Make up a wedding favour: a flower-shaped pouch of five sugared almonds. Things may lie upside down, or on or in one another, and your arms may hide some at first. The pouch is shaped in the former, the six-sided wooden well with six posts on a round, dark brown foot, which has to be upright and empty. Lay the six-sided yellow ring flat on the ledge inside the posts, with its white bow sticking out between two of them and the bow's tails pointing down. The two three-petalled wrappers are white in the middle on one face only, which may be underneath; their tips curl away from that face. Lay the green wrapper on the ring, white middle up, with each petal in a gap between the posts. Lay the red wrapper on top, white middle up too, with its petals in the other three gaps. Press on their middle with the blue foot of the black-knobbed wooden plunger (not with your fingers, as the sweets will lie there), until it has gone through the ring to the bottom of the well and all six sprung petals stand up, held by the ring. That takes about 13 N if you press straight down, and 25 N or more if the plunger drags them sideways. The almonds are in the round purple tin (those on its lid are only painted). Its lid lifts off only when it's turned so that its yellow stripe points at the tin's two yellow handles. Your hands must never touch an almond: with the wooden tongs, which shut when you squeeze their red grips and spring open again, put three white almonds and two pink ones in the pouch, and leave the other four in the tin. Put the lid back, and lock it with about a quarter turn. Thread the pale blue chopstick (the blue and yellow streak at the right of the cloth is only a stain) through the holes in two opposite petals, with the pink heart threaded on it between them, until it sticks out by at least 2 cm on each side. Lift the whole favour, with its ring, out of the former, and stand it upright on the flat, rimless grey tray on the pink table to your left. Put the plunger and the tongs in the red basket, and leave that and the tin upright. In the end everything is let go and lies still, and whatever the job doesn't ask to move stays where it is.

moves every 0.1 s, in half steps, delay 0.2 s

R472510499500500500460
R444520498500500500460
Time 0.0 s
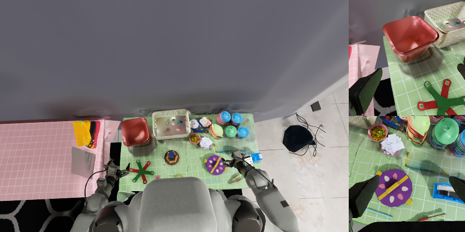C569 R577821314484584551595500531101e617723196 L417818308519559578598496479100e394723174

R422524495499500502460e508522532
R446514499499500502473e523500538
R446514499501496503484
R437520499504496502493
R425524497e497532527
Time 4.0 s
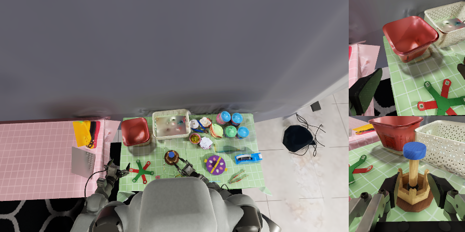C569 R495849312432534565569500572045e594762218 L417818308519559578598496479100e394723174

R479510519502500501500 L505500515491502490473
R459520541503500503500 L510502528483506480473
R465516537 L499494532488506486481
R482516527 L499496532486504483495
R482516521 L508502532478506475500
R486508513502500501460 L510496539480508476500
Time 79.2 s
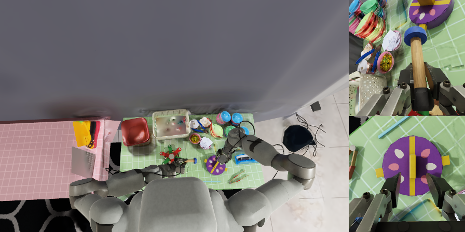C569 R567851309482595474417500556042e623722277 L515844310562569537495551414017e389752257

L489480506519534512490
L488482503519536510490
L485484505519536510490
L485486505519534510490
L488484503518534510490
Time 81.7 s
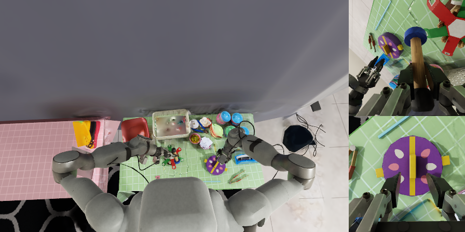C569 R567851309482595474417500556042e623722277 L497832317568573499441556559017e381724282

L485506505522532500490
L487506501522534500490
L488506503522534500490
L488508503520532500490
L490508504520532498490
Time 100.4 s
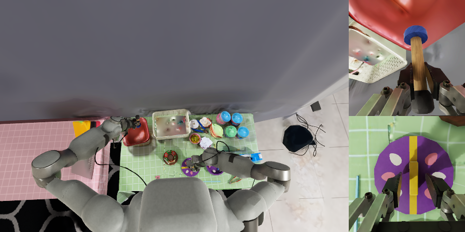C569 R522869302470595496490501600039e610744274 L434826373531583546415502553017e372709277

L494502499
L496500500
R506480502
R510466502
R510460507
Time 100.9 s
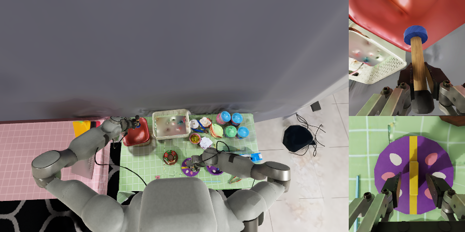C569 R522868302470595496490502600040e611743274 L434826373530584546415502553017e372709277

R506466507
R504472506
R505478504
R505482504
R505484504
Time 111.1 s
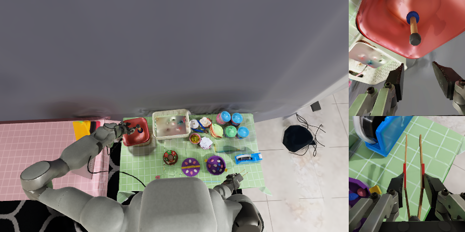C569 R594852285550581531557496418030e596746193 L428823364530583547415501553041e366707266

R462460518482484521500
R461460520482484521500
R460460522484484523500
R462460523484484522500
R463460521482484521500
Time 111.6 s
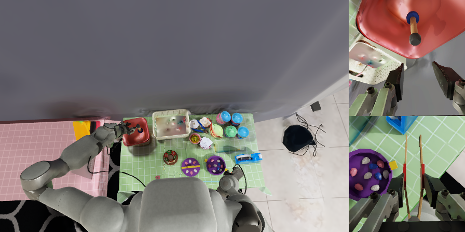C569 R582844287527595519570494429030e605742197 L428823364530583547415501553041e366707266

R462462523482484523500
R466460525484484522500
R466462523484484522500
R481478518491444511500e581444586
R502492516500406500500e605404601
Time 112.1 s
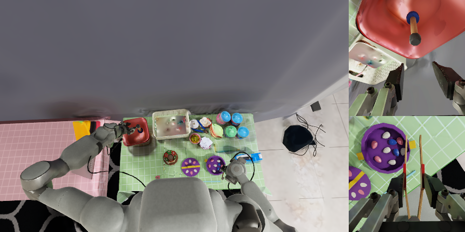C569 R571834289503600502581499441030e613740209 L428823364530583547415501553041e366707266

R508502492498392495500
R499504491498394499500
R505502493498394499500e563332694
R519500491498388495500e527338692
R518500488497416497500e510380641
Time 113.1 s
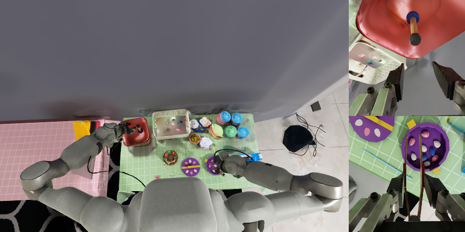C569 R560833293493600504580503560030e634705260 L428823364530583547415501553041e366707266

R616490473500286474500e430338666
R631490473502284470500e413342663
R632488480502292470500e400358649
R616490484503306473500e387384637
R591490491503324477500e378408624
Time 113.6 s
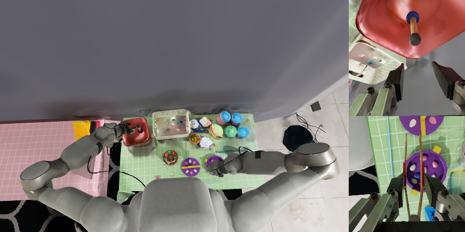C569 R559834293489599503488495599030e624689287 L428823364530583547415501553041e366707266

R562492492500344485500e377434606
R532496492498372490500e389462583
R515498491498390495500
R505500489499394497500
R505500489496394498500
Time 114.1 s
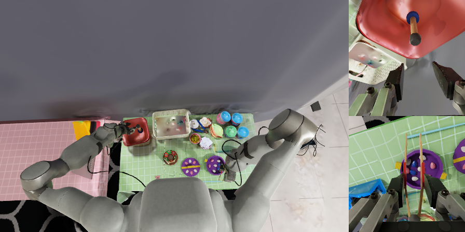C569 R571833294499600500401499511030e598673312 L428823364530583547415501553041e366707266

R505500487496394498500e418500535
R500508504507430505500e480512511
R489518515512468514500
R485522524514478517500
R484522528516478518500e541530489
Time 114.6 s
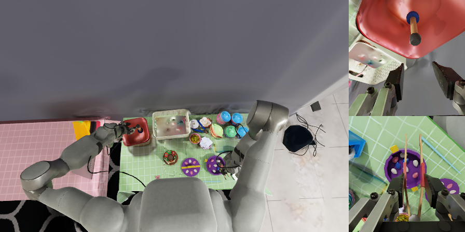C569 R568833296495600503425498434030e580672321 L428823364530583547415501553041e366707266

R485524526514480517500e553532483
R482524532516480518500
R489514521511488511500
R497514512508490508500e544518479
R488514517509486510500e557520472
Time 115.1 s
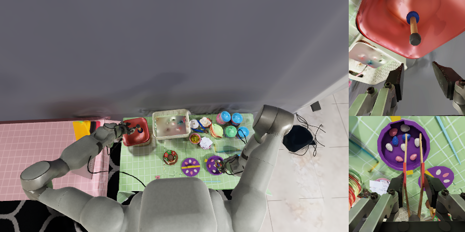C569 R562838303477596514439497420030e588679319 L428823364530583547415501553041e366707266

R491514522511488511500
R494508515506494507500
R499508508502496505500e535512480
R492508508504492506500e541512474
R495508511507494505500
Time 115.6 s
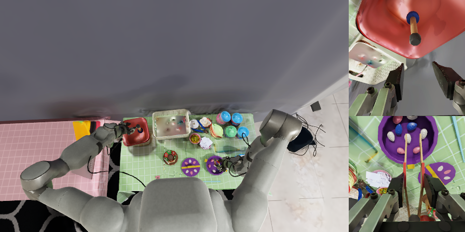C569 R560840307468593517448498415030e596683315 L428823364530583547415501553041e366707266

R494508508505496504500
R497508507505496504500e525512482
R494506508504494506500e531512478
R497506507502496505500
R497504507503496503500
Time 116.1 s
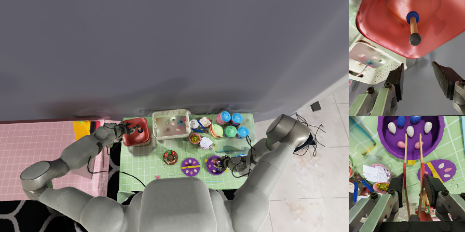C569 R558842309462591519453499412030e602686311 L428823364530583547415501553041e366707266

R499504502
Re512504492
Re510502491
hold
hold
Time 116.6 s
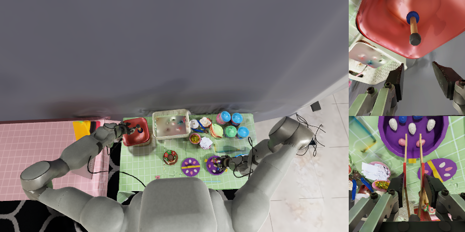C569 R558842310460589520455500411030e605687309 L428823364530583547415501553041e366707266

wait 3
R497506497502484501500
R496514494502466501500
R503536497502472501500
R506552501502482501500e503548497
R503546497500492500500e514544488
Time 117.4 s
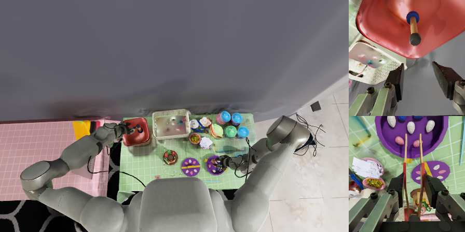C569 R556845309457589515468500405030e603689310 L428823364530583547415501553041e366707266

R503532503
R501516503500500500487
R502506501500500500487
R497500501500500500491
R497500501500500500491
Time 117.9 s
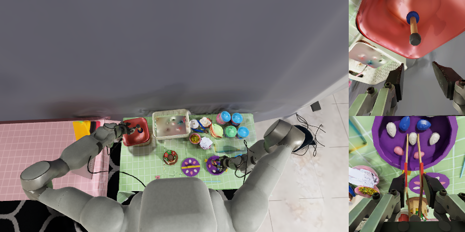C569 R557853308456589512473500404027e604696310 L428823364530583547415501553041e366707266

R497500501500500500491
R496456500
R491412501
R465426507
R439458506500500504490e508474492
R430474507e503494497
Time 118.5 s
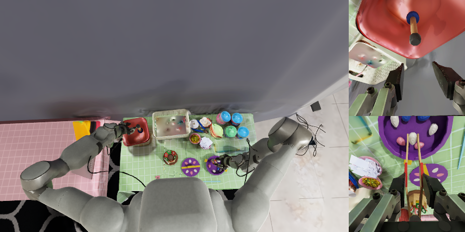C569 R556843309456589513473500404027e605688309 L428823364530583547415501553041e366707266

R430480511
R427484514
R424486511500500504490
R425488507
R428490506
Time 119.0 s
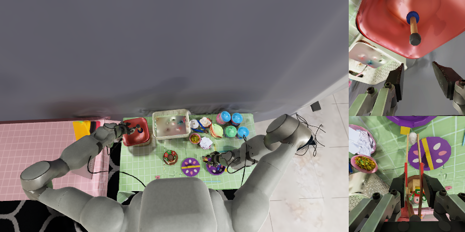C569 R539838312455588513473500404027e602686311 L428823364530583547415501553041e366707266

R425488507501498503490
R425488507
R427488508500500504490
R426486510e480516511
R430488507
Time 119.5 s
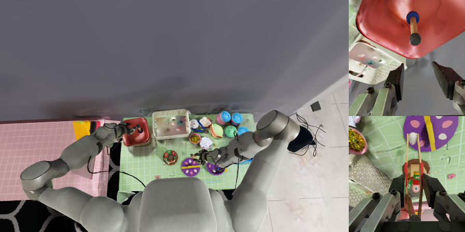C569 R521835315453587513473500404027e595688316 L428823364530583547415501553041e366707266

R424488509501500503490
R426488510502498505490
R429490509
R431490514
R434488513
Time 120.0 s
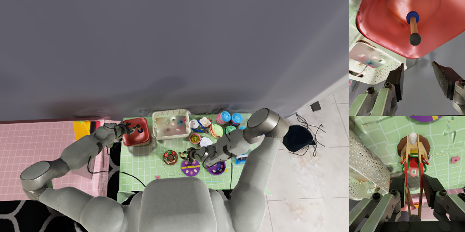C569 R503832317451586514473500404027e587691320 L428823364530583547415501553041e366707266

R459492511
R466496507501500503490e492512503
R469498506e492514503
R469496506
R473494506
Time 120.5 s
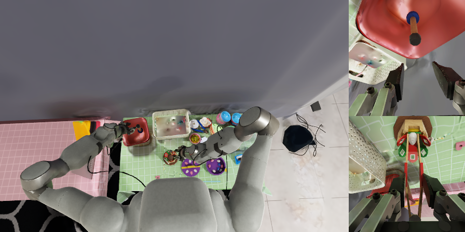C569 R490830319449585514473500404027e581694323 L428823364530583547415501553041e366707266

R480496507
R483498504
R488500503
R490500502
R491498505
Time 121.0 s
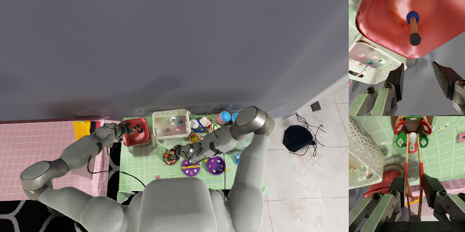C569 R484829320449585514473500404027e578695324 L428823364530583547415501553041e366707266

R490498504
R490498504502500501490
R492500503
hold
hold
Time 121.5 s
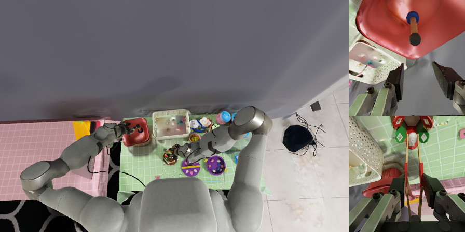C569 R482829321449585514473500404027e576696324 L428823364530583547415501553041e366707266

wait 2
R499526502499502502490
R499554502500504504490
R503568499
R507570499
R504554502e500550489
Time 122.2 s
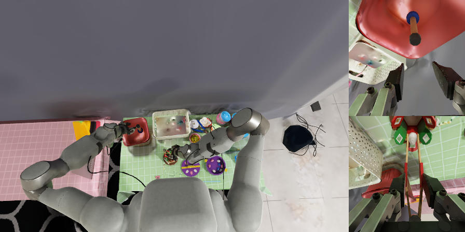C569 R481835322447583516472500404027e575701324 L428823364530583547415501553041e366707266

R504544500e507542488
R502524501497502501514
R502508501499502502506
hold
hold
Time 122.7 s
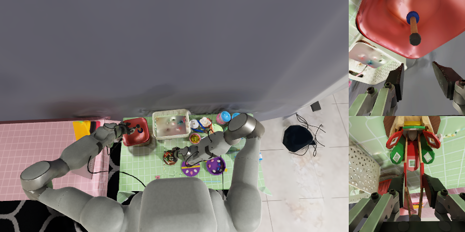C569 R481846321447583515472499404032e574711322 L428823364530583547415501553041e366707266

hold
hold
R503454499500500500494
R501408498500500500494
R521416496500502500500
R547448485498506499500
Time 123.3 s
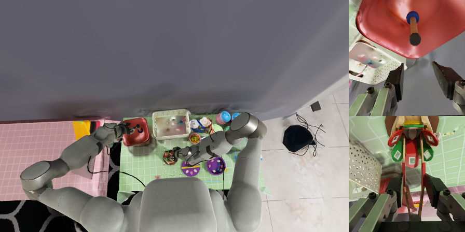C569 R482841321447584516471499404032e577708322 L428823364530583547415501553041e366707266

R555478482497506497500
R555496482499506497500
R564508482499508497500
R576516476497510497500
R545510482e535506480
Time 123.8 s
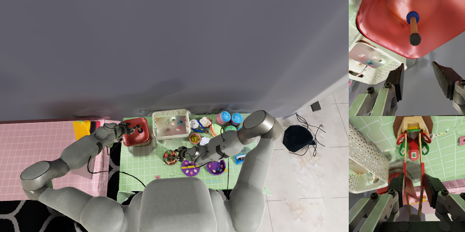C569 R493831319449584518466499406030e587699320 L428823364530583547415501553041e366707266

R545510482499506497500e535506478
R558512481499508497500
R574516475497508497500
R547512481
R546510485499506497500
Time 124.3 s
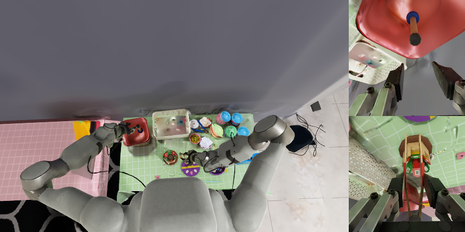C569 R507834315451585521459499409030e597699314 L428823364530583547415501553041e366707266

R557510483501508498500
R576516476497510497500
R547512481496506498500
R546510485499506497500e531502472
R559510484499508497500e542500463
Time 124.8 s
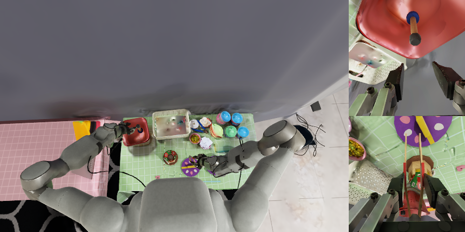C569 R521837311454586523454499411030e606698308 L428823364530583547415501553041e366707266

R574516475497510497500
R545510482
R546512483498506499500
R559514484498508499500
R574518479498510495500
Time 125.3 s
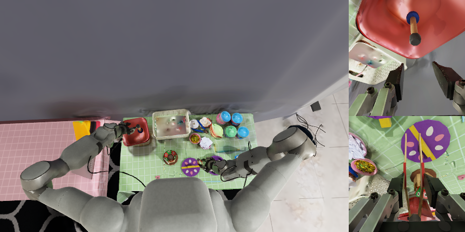C569 R534839307456586525448499414030e613698301 L428823364530583547415501553041e366707266

R549510488499506497500
R539508490499504497500
R539508495501504498500
R538508492e520498474
R532508492499504497500
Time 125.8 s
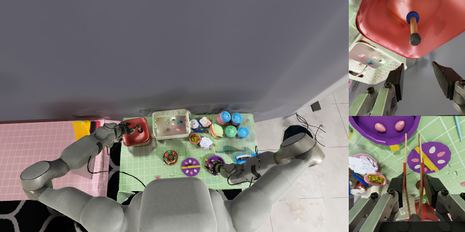C569 R546841304459587527444499417030e619697295 L428823364530583547415501553041e366707266

R527508492
R520506493
R519504495498502499500
R514502497
R513502499
